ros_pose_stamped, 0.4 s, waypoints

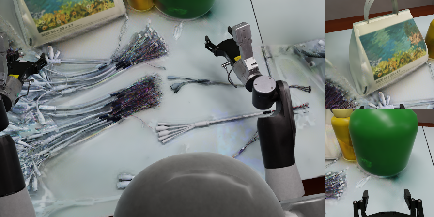R 549 -241 132, 91 19 -37, 22 -98 3, 69. L 570 334 170, 79 -19 -58, -26 -97 -4, 69. Camera 108 23 1088, 25 -5 -97, -19 -98 0
right_pose: {position: {x: 0.5494, y: -0.2409, z: 0.1320}, orientation: {x: -0.822, y: -0.099, z: -0.559, w: 0.051}}
right_gripper: {position: 0.0694}
left_pose: {position: {x: 0.5696, y: 0.3344, z: 0.1697}, orientation: {x: 0.880, y: -0.125, z: 0.456, w: 0.043}}
left_gripper: {position: 0.0694}

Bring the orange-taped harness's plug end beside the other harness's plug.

right_pose: {position: {x: 0.5107, y: -0.2204, z: 0.1311}, orientation: {x: -0.860, y: -0.284, z: -0.413, w: 0.101}}
right_gripper: {position: 0.0624}
